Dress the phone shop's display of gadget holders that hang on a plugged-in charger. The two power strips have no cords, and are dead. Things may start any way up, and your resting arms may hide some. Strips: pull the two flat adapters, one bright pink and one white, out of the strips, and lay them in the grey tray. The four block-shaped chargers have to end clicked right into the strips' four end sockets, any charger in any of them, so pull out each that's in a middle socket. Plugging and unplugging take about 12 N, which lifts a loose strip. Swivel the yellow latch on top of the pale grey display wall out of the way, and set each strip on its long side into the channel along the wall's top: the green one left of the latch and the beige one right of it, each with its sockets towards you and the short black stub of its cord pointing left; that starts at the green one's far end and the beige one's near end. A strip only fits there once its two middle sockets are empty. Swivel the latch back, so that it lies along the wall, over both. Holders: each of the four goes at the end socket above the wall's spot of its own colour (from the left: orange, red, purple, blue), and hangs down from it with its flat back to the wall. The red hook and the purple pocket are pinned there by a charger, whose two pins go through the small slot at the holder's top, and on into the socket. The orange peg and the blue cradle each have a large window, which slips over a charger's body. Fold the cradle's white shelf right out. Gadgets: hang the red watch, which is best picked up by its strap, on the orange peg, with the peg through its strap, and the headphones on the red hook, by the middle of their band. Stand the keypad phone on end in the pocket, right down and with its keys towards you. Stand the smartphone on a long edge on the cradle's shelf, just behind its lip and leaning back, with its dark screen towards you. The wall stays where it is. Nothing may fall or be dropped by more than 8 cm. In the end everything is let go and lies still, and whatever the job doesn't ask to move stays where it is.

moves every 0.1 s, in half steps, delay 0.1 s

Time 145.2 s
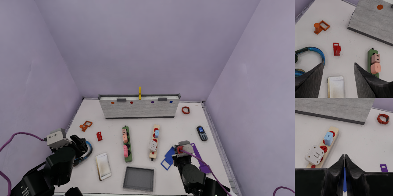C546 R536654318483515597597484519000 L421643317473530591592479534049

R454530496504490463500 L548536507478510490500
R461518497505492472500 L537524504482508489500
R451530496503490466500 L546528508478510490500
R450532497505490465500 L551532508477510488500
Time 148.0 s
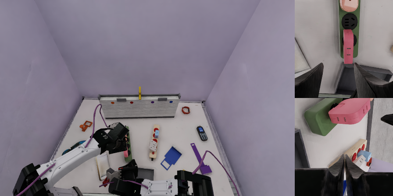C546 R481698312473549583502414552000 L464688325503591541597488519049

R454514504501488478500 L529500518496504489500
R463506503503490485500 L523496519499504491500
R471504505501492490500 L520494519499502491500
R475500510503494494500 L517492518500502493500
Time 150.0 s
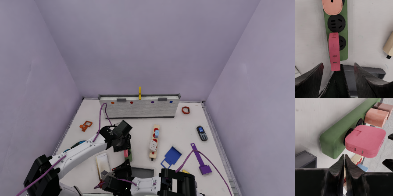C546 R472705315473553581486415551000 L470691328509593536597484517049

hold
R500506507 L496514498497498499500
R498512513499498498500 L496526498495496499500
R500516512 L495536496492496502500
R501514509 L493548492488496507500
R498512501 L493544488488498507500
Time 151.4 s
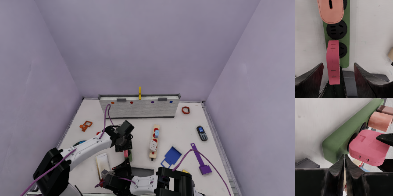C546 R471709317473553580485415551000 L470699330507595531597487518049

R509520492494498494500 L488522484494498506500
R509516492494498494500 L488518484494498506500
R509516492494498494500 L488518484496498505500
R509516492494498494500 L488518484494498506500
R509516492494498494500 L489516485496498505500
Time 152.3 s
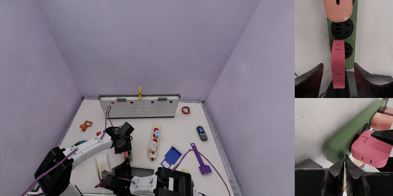C546 R471709316473554580484416552000 L469702328505596528598489519049

R511514496495500496500
R512522493493498492500 L498498501500500500460
R515532489491498492500 L498498501500500500460
R517540486488496491500 L498498501500500500462
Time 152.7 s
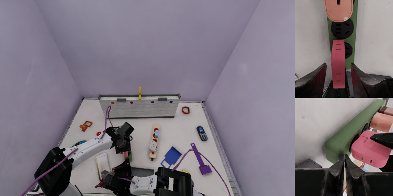C546 R471709316473554580484416552000 L469702328505596528597489520028

R518546483485496490500 L497498499501500502484
R518550483484496488500 L497498499501500502484
R521556481481494488500 L497498499501500502484
R522562478480494486500
R524566477478494485500
R524572474477494483500
R526574473477494483500
R526574473477494483500
R526574473477494483500
R526574473477494483500
R526574473477494483500
R526574473477494483500
R527574475477494483500
R527574475477494483500
R527574475477494483500
R526574473477494483500
R526574473477494483500
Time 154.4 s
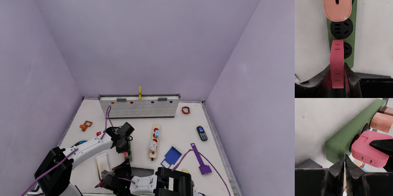C546 R471709316473554580484416552000 L469702328505596528597489520017

R526574473477494483500 L507488505502500496490
R527574475477494483500 L515478510507500492490
R527574475477494483500 L520472514507500489490
R527574475477494483500 L524466518511502487490
R526574473477494483500 L522464518509502488490
R526574473477494483500 L527460519510502485490
R526574473477494483500 L529456522513502483490
R527574475477494483500 L531454521513502483490
R527574475477494483500 L532450523514502480490
R527574475477494483500 L536446526516502479490
R526574473477494483500 L536444526516502479490
R526574473477494483500 L538442526515502478490
R526574473477494483500 L538440529517502477490
R526574473477494483500 L538440529517502477490
R526574473477494483500 L539440528517502477490
R526574473477494483500 L539440528517502477490
R527574475477494483500 L539440528517502477490
R527574475477494483500 L538442526515502478490
R527574475477494483500 L538444526516502479490
R526574473477494483500 L536456526514502480490
R526574473477494483500 L515514505
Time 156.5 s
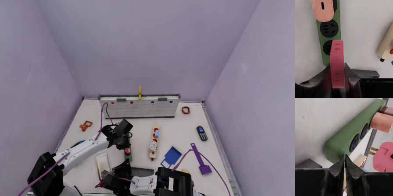C546 R471709316473554580484416552000 L474689332516590540595476517017

R526574473477494483500 L491570480479502512490
R527574475477494483500 L484580472475502517490
R527574475477494483500 L481568474479500516490
R527574475477494483500 L484542479488500511490
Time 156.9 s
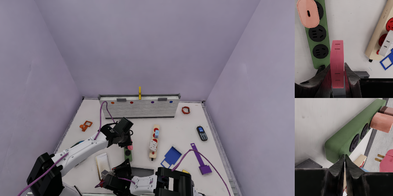C546 R471709316473554580484416552000 L476690333518590539595474517017

R526574473477494483500 L489516488494500506490
R526574473477494483500 L494500497
R526574473477494483500 L496496500
R526574473477494483500 L497496499
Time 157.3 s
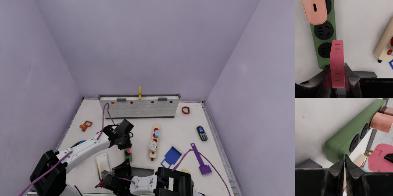C546 R471709316473554580484416552000 L474694331515592535596477518017

R526574473477494483500 L498496501
R526574473477494483500 L501496502
R527574475477494483500 L502496503
R527574475477494483500 L502496503
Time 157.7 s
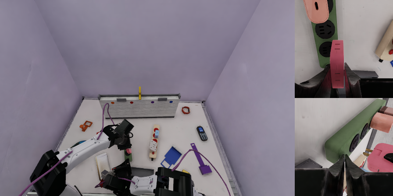C546 R471709316473554580484416552000 L474694331515593534596478518017

R527574475477494483500 L502496503
R526574473477494483500 L502496503
R526574473477494483500 L502496503
R526574473477494483500 L502496503
R527574475477494483500 L502496503
R521554484484496488500 L502496503
R511534491492498493500 L502496503
R506512499499500498500 L502496503
R502492503505502501500 L502496503
R502494503 L501496502
R504494502 L500496504
R506488499 L499496503
R509482492504502502500 L499496503
R530472487502502503500 L501488502
R552462486499504505500 L500482500503502501490
R578458487497504506500 L502472496504506502490
R587454491495504512500 L499468491506510506490
R576452500497504515500 L495468487505512509490
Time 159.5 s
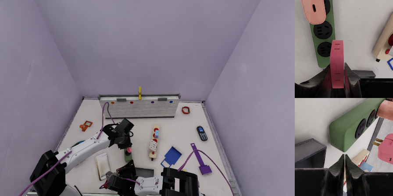C546 R480709314475558578481419555000 L475692332515592535596477517017

R572452509498506520500 L496466481509518511490
R573456518499506522500 L496464477510522513490
R581464520498506520500 L495464475512526514490
R582464522496506521500 L495468475514528517490
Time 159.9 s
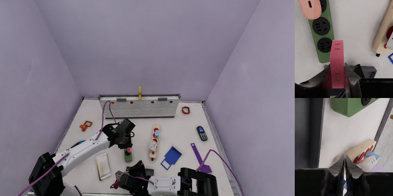C546 R494707314476562574483422560000 L476688330515592537597480510017

R574462524495504524500 L493474476515530519490
R571460526492502523500 L493478476515532519490
R546466520497500518500 L493484483512524514490
R545470522493498516500 L491486484513524515490
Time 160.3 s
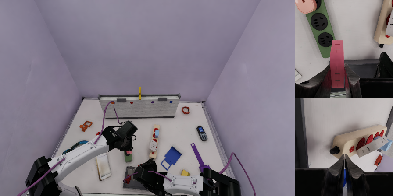C546 R509705316475566570491426567000 L477685326515590540599486496017

R551474524490498515500 L492488482514526517490
R565478525486498512500 L493492476515530519490
R573472534479500516500 L493496472517534522490
R567472535474498519500 L491500468518538524490
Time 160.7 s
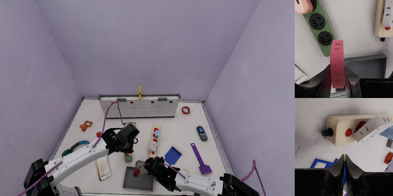C546 R519703320472571565498432574000 L478682324516588544598491483017

R547480526478494515500 L486506476516530523490
R539478528476492514500 L487512473517534525490
R527472531472488519500 L488514475519536526490
R525460548467492523500 L489516469523542528490
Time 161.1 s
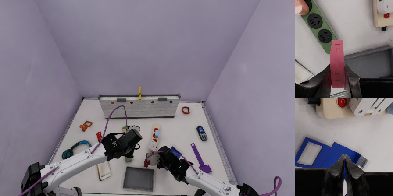C546 R531704323471580552506447585000 L479681319516586548594501467017

R523452560468494528500 L494514466525546527490
R495460551465490527500 L496510472527546526490
R477470541464486525500 L495512475528546525490
R442470536466488524500 L496512477528546525490
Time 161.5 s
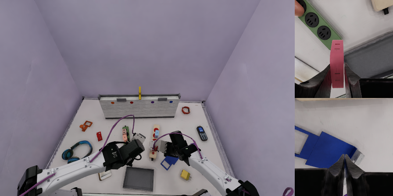C546 R538700331465586536516468593000 L480682313518584552584515447017

R417470536469490522500 L498512476529546527490
R399472533477494520500 L500510479528542525490
R391476528484496516500 L499510482527538523490
R403478519490498515500 L496510489523532519490
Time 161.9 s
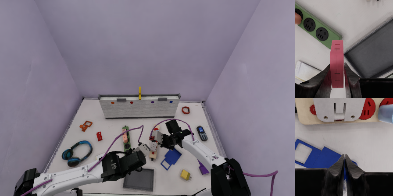C546 R528699335456588518515488598000 L482683307522580556568529432017

R412482519494500513500 L495512487524534521490
R419484524498502513500 L497512483525536523490
R436488525502502511500 L498518476527542523490
R449490525505502509500 L498520473528544525490
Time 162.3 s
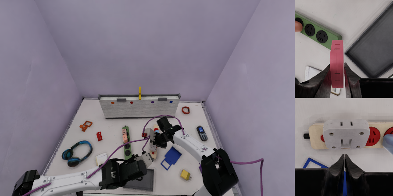C546 R517700335454588509516498599000 L483684304525577558552540424017

R466484524509500508500 L498524476528544525490
R472478528514500508500 L500524479530544524490
R473474529517498509500 L501530478529544522490
R473474529517496509500 L501534478529542522490
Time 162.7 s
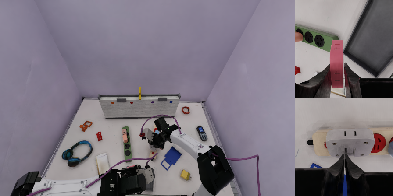C546 R515702335454588507518502598000 L484688298531574559528552420017

R474474531517496509500 L502542480528540521490
R474474531517496509500 L503548485527536519490
R475474528517496509500 L500558493523528519490
R481480523513498506500 L499562498517520518490
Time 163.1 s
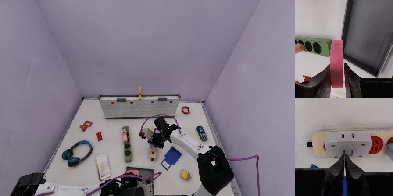C546 R514701336453588509517500598000 L484693293536572559506561421017

R489488513509498504500 L500552504515512514490
R495490507 L496550505512506514490
R500494504 L494542506510504513490
R501494502 L491542508510502513490
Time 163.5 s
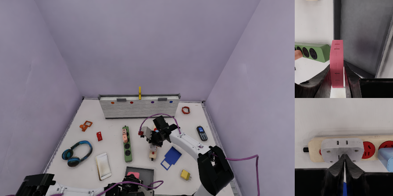C546 R512699338451586511517496599000 L486700292536572560497565424017

R501494502 L486540508508502514490
R501496502 L483532507507500512490
R501496502 L483530507506500510490
R501496502 L482530506507500512490
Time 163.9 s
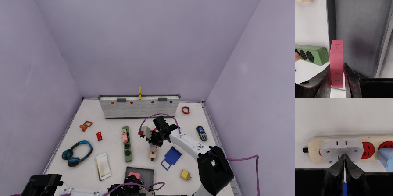C546 R512699338450586512517496599000 L486703292534572560495565424017

R501496502 L483534507507500512490
R501496502 L481532507507500512490
R503496501 L481528507506500510490
R503496501 L481524507506500510490
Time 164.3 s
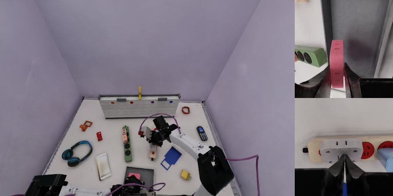C546 R512699338450586512517496599000 L486706292533573560494565424017

L481522507506500510490
L479522508506500510490
L479518508508500509490
L481516507507500508490
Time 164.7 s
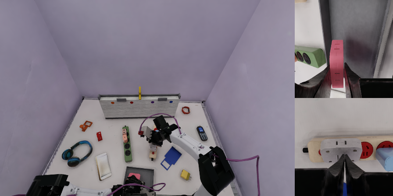C546 R512698338450586512517495599000 L486706292532573560493565424017

L479516508507500508490
L481516507505500509490
L488510503504500507490
L497502502
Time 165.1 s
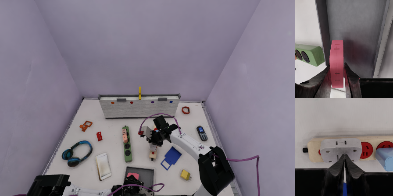C546 R512698338450586512516495599000 L484708293530573561491566425017

hold
hold
hold
hold
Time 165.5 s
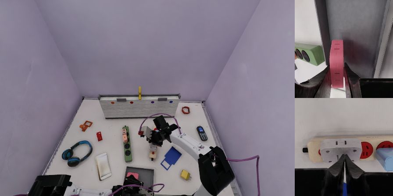C546 R512698338450586512516495599000 L484708293529573562491567426017

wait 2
L500500500499500498518
L500500500499500498518
L500500500499500498517
hold
L500492496
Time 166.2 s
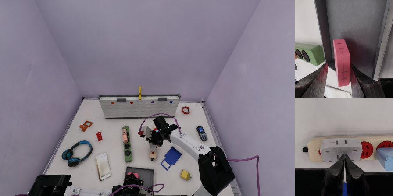C546 R512699338450586512516495599000 L484708293529573562491567426034

L498486492
L494470485
L488454479
L487440477
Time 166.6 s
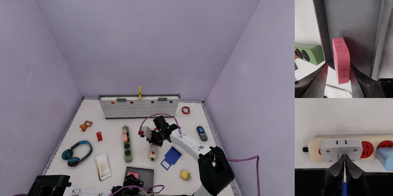C546 R512699338450586512516495599000 L483708292529573562489567426034

L489434476
L492442482
L489454485
L489470493
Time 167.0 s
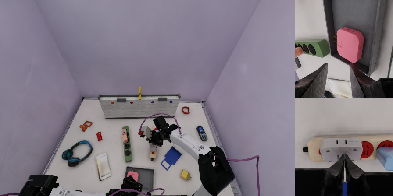C546 R512699338450586512516495599000 L483700288531572561489567427034

L491480496
L495482499
L500484500
L503482498
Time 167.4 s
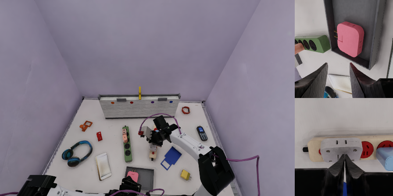C546 R512699338450586512516495599000 L481699288529573562488567427034

L504482500
L504484500
L504490500
hold
